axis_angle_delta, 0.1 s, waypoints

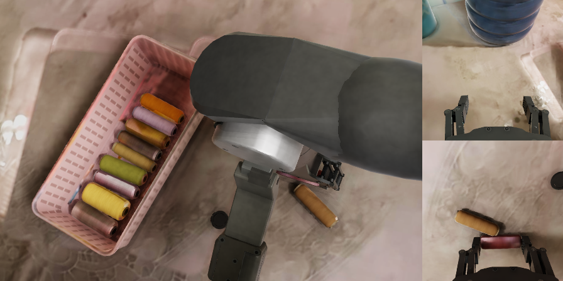R 298 -112 20, 0 0 -100, 14 99 0, 55. L 257 438 240, 74 -30 -60, -36 -93 1, 72. Camera 187 -178 692, 18 24 -95, 20 -96 -20

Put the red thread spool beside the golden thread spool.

right position: 0.0 0.0 0.6; rotation: -0.16 0.32 -0.93 0.8; gripper: 4.8
left gripper: 7.2
